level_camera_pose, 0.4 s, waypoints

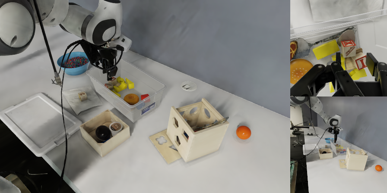R -173 556 811, -16 98 13, -49 -19 85, 46. Camera 661, 0 64 76, 100 1 0
R457639453484598513451481585046

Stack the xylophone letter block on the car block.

R457648456485598510451484586047
